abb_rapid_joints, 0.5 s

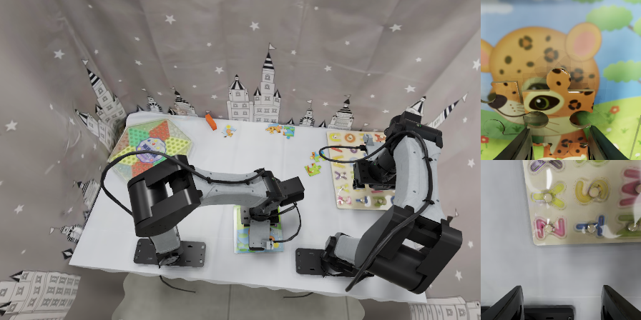R joints -22 75 62 -76 0 -22, 190 -306 135, 0 0 -100, 0 -100 0, 54. L joints -67 97 55 -50 0 108, 107 -15 23, -1 3 -100, -8 100 3, 38. Camera -120 20 827, 47 3 -88, 6 -100 0
T_ROB_R: MoveAbsJ [-21.6,75.4,61.6,-76.4,0.2,-21.7], vmax, fine, tool0;
T_ROB_R: g_MoveTo 54.0;
T_ROB_L: MoveAbsJ [-66.9,97.1,55.5,-50.3,-0.4,108.4], vmax, fine, tool0;
T_ROB_L: g_MoveTo 38.1;

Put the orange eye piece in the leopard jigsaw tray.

T_ROB_R: g_MoveTo 54.9;
T_ROB_L: MoveAbsJ [-67.4,96.5,54.1,-48.3,-0.2,106.6], vmax, fine, tool0;
T_ROB_L: g_MoveTo 34.7;
